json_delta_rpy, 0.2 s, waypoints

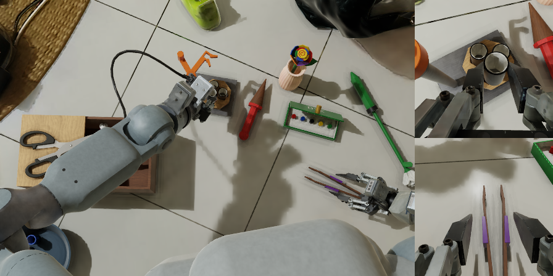R 178 -284 42, 45 68 -58, 83 -55 0, 46. L 445 -13 96, 36 -49 -79, -76 -65 5, 23. Camera 115 53 1435, 16 -3 -99, -17 -99 0

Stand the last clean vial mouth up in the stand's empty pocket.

{"right": {"position": {"x": 1.6, "y": -2.5, "z": -5.9}, "rotation": {"roll": 0.0, "pitch": 0.2, "yaw": -0.1}, "grip": 0.46}, "left": {"position": {"x": 0.8, "y": 0.9, "z": -3.0}, "rotation": {"roll": 0.2, "pitch": -0.1, "yaw": 0.0}, "grip": 0.00}}
